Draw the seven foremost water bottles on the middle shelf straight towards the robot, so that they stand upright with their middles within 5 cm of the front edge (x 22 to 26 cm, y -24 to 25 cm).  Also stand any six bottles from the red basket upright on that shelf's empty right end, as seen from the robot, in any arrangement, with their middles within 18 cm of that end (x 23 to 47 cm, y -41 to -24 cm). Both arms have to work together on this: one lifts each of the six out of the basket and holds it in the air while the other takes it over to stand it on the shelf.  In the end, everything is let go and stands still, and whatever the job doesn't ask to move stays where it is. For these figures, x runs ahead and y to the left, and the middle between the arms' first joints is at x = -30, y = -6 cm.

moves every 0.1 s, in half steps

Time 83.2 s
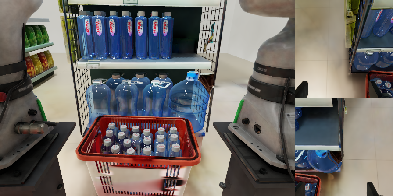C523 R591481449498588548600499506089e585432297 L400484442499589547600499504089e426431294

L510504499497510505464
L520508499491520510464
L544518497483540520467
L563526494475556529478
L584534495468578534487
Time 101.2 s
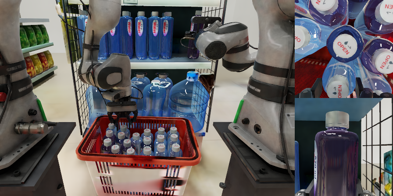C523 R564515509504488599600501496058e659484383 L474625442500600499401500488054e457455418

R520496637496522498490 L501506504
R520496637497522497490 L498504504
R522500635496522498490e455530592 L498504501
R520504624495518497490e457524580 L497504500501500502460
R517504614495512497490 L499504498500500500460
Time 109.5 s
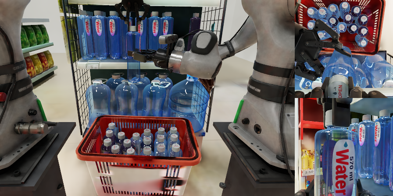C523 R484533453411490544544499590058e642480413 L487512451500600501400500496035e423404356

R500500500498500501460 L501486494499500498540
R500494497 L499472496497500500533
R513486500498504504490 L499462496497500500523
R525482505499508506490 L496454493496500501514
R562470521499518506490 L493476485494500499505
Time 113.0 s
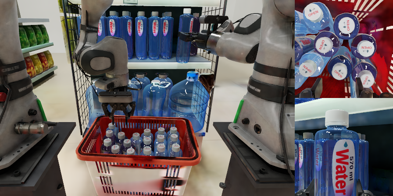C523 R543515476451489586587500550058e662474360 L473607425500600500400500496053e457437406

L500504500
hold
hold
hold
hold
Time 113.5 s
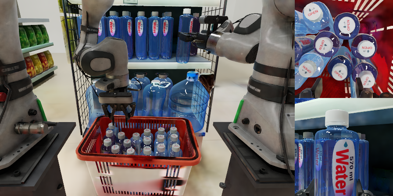C523 R542515476450490586587500550058e662474360 L473608426500600500400500496053e458438406

hold
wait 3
R509500514500506500490 L500512500
R516500526500514500490 L501524502
R536500556500530500490 L501556504
R549498581500544500490 L504586507
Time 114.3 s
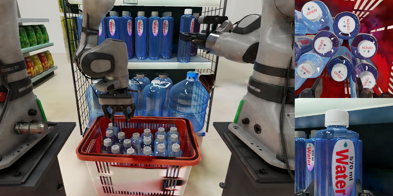C523 R545515479455490589589500546058e662474361 L473609426500600500400500496053e458439407

R550500601500550500490e499546571 L504594505
R548500611502550499490e495556588 L504592505
R532498619502538499490 L504576505
R520496624502530499490 L504562505
R508494629503518500490 L504540507
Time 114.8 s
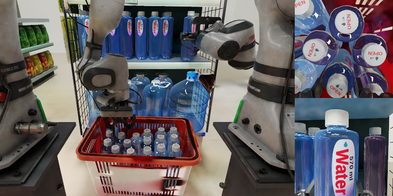C523 R553517500481491598598501519058e660481378 L473623426500600499400500497053e464453412

R501488632504512499490 L504524507
R495484634504506499490e464496603 L502512506
R496482636503506497490e459484601 L502506506
R493482626 L503504503
R494482614
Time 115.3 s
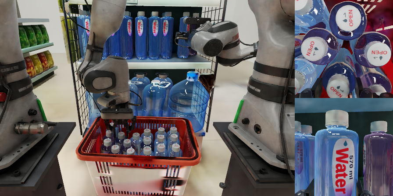C523 R551517521486491599599500514058e655484394 L473625427500600499400500497053e465456412

R494484593 L500504500500500500460
R497484575 L499502498500500500460
R501484551e480468532 L499502498500500500460
R504484530e487466519 L500500500500500500461
R505494519 L501488504500502500470
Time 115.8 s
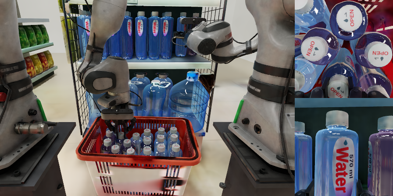C523 R550517531487490599599500513058e651484402 L473625426500600500400500496030e465456412

R505504512 L502476509500502500471
R505508509 L503450513500502500471
R505512509 L503424516
R505512509 L503374516
R505512509e490466513 L498330510
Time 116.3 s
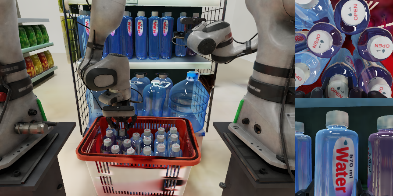C523 R550517532487490599599500513058e650484402 L475621429500600501400500496030e462451411

R505512509502498499514e490464513 L494288499
R505512509502498499514 L488260492
R505512509502498499514 L481246487
R504508507502498499508 L473244486
R505494493 L469246487503506503490
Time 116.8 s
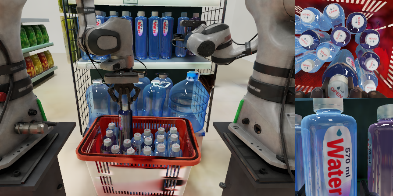C523 R550520532487492599599502513072e650484403 L479587431503600497400502494030e440422398

R508484478505498496500 L461254488507506505490
R513480450 L461264494508508506490
R515482425 L462272498509508511490
R521482394 L474280519509508511490
R527484373 L489284540510506509490
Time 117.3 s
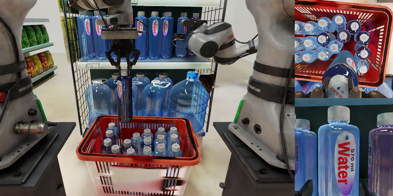C523 R550519525485490598599500515072e652480399 L479550432502600496400502495030e428405363

R530484355503500500500e553488386 L511294566508504506490
R530484345e551490374 L528304584507504505490
R519484338502492499500 L534332588
R507484336502486499500 L532356588
R477484335500468497500e532466357 L516394572501502504490
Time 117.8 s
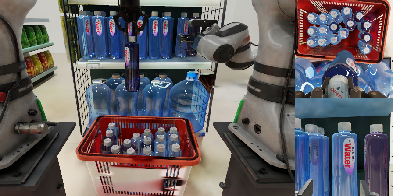C523 R551518500479489597598501521072e659478381 L487520444503600500400503497030e426404351

R454488338500452497500e521462363 L505422559499500506490
R433498348500442497518 L492452540499500508490
R418506358500438497518 L486470527499500508490
R401516369500440497516 L483476520499500508490
R388522377502442499507e503518497 L480476517502500509490
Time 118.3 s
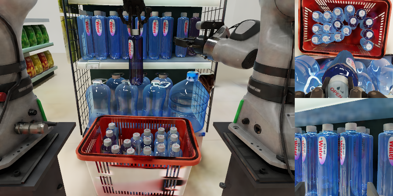C523 R537521474446490583584500555090e662475367 L490516449504600498400504497030e426404355

R380528387500446500500e502536527 L479474515502500509490
R374536392500448500500 L479472515504498507490
R370536397501450502500 L482474513504498507490
R367534400503450503500 L486480509
R376532410501452504500 L491488502
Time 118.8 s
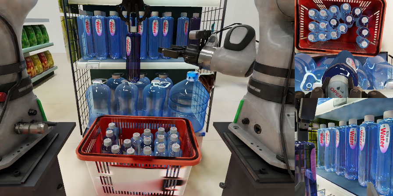C523 R515529454421492560560499580089e660478377 L487513451500600499400500497030e426404355

R385530421501456504500 L496494495
R411520444501468504500e477540579 L498498494
R436512460501478504500e479528562 L498500494e490498498
R462504479501488504500 L499502496e492498499
R484494493501496504500 L499504496
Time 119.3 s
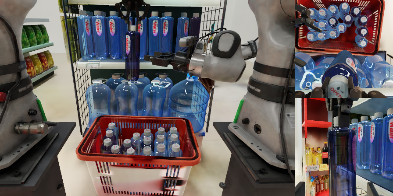C523 R501535443410492543543500590089e656481392 L487512451499600500400499497030e426404355

R498490501 L499506496
R503486503504504505500 L497506497
R503486503504504505500 L499504498
R501484502504504505500
R503484503502504506500
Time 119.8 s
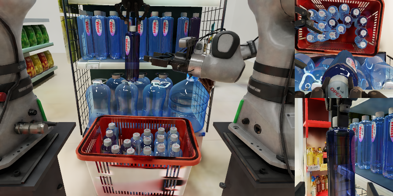C523 R500535444410491543543500590089e656482392 L487512450499600499400499497030e425404355

R501486502
R502488499
R500492497
R499496496
R499500496
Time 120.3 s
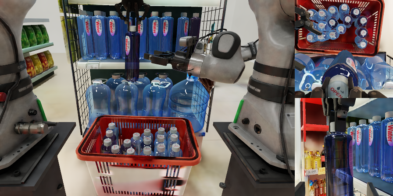C523 R501533444411489545545501589089e656484391 L487512450499600499400499497030e425404355

hold
hold
hold
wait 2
R488502505
R476502512
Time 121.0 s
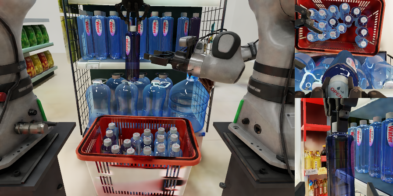C523 R501533444411489544545500589089e656485392 L487512451500600500400500497030e425404355

R448500528
R421498542e442500608
R410498549e431494620
R409498547
R424498540
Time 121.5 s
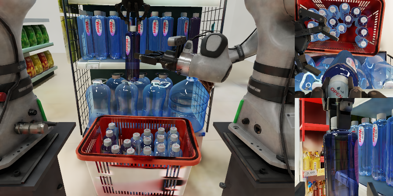C523 R490533448411489544544500590089e649486404 L487512451500600500400500497030e425404355

R443498537
R467496532e465480545
R483494527e478480526
R491494520
R496494517
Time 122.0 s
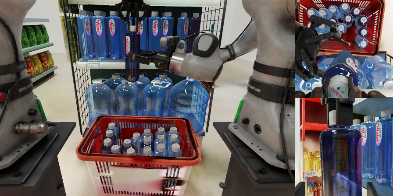C523 R485533450411488544544500590089e644485411 L487512451500600500400500497030e425404355

R496496514500500497460
R496496514500500497460
R493496511500500497460
R494496505500500497460e483462517
R493498501500498497460e484464516
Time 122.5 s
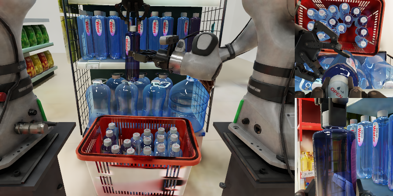C523 R485533453411489545545501589059e643483412 L487512451499600500400499497030e425404355

R495500497500498497460
R498500494499496498460 L502500499499500498540
R499498496500498500460 L504500499499500498540
R501498494498498501460 L504484499499500498540
R500494497 L502474496497500500533
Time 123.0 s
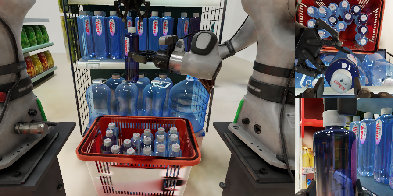C523 R484534452410491544544499590058e641479414 L487510452500600502400500497053e425404354

R512486505498504504490 L502468493496500498524
R525482511499510506490e519496479 L499464490493500501515
R560474523499520506490 L488488486490498501506
R593464534501532504490 L482510484490496501500
R628454544501542504490 L458552480489490499500
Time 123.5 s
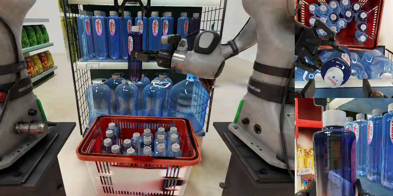C523 R489533456414491549550501587057e644477409 L486504452500600504400500496073e424404350

R652448548503550503490e588480359 L437582477489486499500
R662444548504554502490e588484343 L413620474490480498500
R661440546504554502490 L399644472493476498500
R656434544507554502490 L396660469494476499481
R648430543507552502490 L401668468494476499481
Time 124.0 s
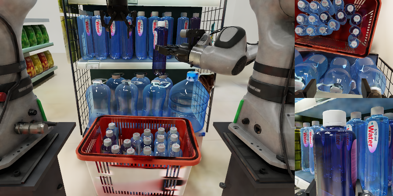C523 R515528465431493572572502570057e656473388 L473521450499600502401500486069e424404351

R645430543508552501490e537494350 L419674471496480498484e500502572
R642432543507550499490e528498355 L434680474493482498494
R634436539507548499490 L452684480493486498500
R629436539508546501490 L466688481493490501500
R598444528508536501490 L482690484493494501500
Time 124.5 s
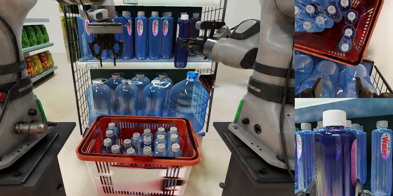C523 R543521475457492590590502543057e661470364 L459551447500600504403501475053e424406366

R571450519507528499490e505520425 L491690486490496501500
R538460508507516499490e505526449 L498692488489498499500
R517464502507510499490 L501694489489498499500
R506464501508506501490 L504696492490498501500
R501466502508506501490 L506698492490500501500
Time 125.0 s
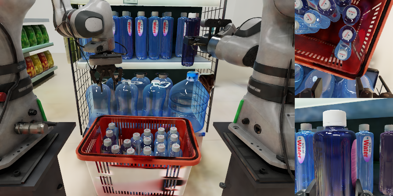C523 R550519476463493593593501537057e661470358 L458579446501600503404502473053e429416394

R501466502508506501490 L505690493491500502500
R503466503508506501490e505548472 L502682493493500504500
R503468503507504502490e507552471 L496650493494500505500
R504476502505504503490 L492620494495500504500
R504486502 L489582493495502504500
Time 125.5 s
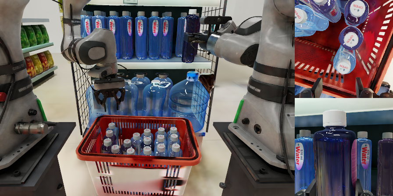C523 R551515477466489593594500534057e662474356 L460602446502600501404502473053e439433412

L486554493495500504500
R496506498 L485536492497500505500
R496510498 L485528489497500505500
R496512498 L486528486495502504500
R497512500 L486528483495502504500
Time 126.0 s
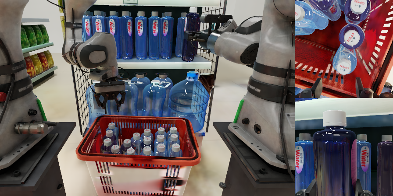C523 R550514476466489593594500534057e662478353 L460605447501600501404502473053e441436414

R498512501 L487526485495500504500
R498510501 L491520489
R498506501 L496512495
R498504501 L502506499
hold
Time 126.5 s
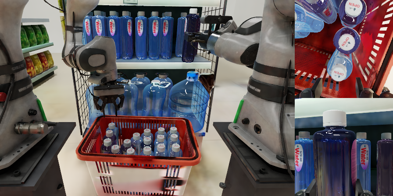C523 R551515477466489593594501534057e662478354 L458608445500600499404500473053e442439416

L501496502
L500496500
L498496501
L500496500
L500496500
